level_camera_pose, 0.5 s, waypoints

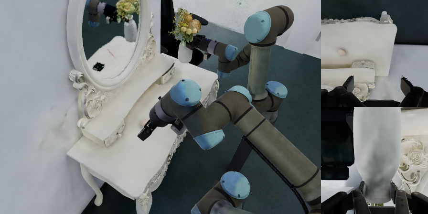R 163 887 1263, -75 16 64, -65 0 -76, 49. L -46 751 521, -40 88 24, -50 1 -86, 87. Camera 1158, 1 77 64, 100 -1 0
R541722566425516564435500424049 L489688380460588524450501414087

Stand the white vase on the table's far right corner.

R553726579431516571428500430025
